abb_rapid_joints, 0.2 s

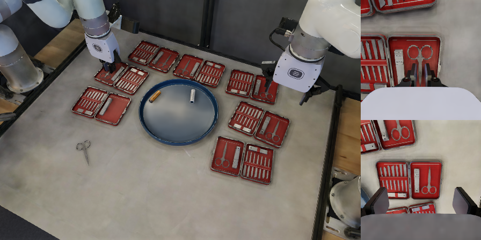R joints -15 -25 -20 25 -13 48 72, 177 -286 128, 1 0 -100, -9 -100 0, 89. L joints -5 -7 40 15 11 19 -59, 160 297 17, 0 0 -100, 6 100 0, 14. Camera -358 -215 703, 50 23 -83, 40 -91 -1
T_ROB_R: MoveAbsJ [-15.2,-25.4,-19.6,24.6,-13.2,48.2,72.3], vmax, fine, tool0;
T_ROB_R: g_MoveTo 88.8;
T_ROB_L: MoveAbsJ [-4.8,-7.4,40.3,15.2,10.6,19.1,-59.4], vmax, fine, tool0;
T_ROB_L: g_MoveTo 13.8;

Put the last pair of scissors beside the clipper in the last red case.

T_ROB_R: g_MoveTo 88.7;
T_ROB_L: MoveAbsJ [-4.9,-7.3,40.3,15.5,10.6,19.4,-59.4], vmax, fine, tool0;
T_ROB_L: g_MoveTo 20.5;
